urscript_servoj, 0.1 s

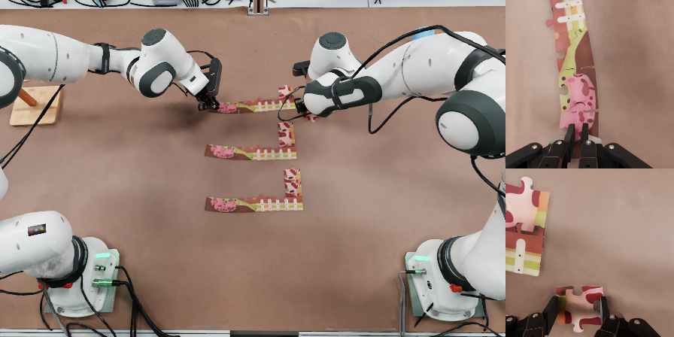R joints 30 35 3 -110 -2 146 20, 516 -180 11, 0 0 -100, 26 -97 0, 51. L joints 16 52 -46 -111 33 152 51, 540 158 16, -3 -37 -93, -100 9 0, 12. Camera -87 6 1038, 35 2 -94, 1 -100 -2
servoj([0.5302, 0.6184, 0.0573, -1.9253, -0.0285, 2.5403, 0.3485]) # right
rq_move(108) # right
servoj([0.2749, 0.9112, -0.8097, -1.9337, 0.5681, 2.6563, 0.8842]) # left
rq_move(221) # left

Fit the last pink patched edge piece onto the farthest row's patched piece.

servoj([0.5283, 0.6111, 0.0588, -1.9301, -0.0275, 2.5377, 0.3464]) # right
rq_move(141) # right
servoj([0.2699, 0.9105, -0.8012, -1.9381, 0.5744, 2.6600, 0.8811]) # left
rq_move(220) # left
